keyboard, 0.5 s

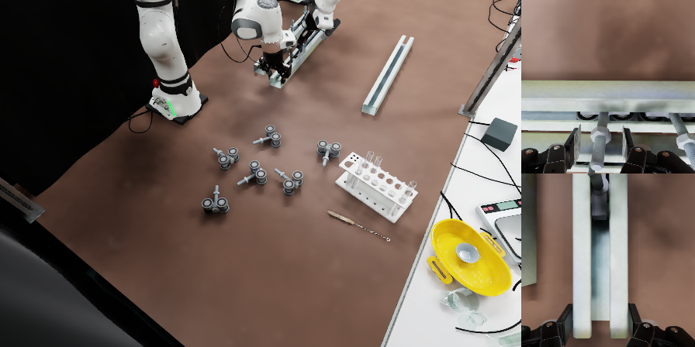R 14 841 1101, 8 99 12, 85 0 -53, 57. L 130 799 1293, -38 90 23, -53 0 -85, 43. Camera 870, -5 81 58, 100 7 0

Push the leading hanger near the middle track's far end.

R> x26 L> d39 w61
